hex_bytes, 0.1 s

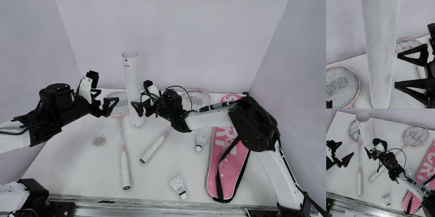R -88 470 600, -75 8 66, -66 -1 -75, 92. L -203 386 505, 50 20 84, 86 0 -51, 90. Camera 670, 2 66 75, 100 -2 0

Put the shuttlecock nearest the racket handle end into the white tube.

85A83C6EC82E8F182900F7F08028A6804878803074
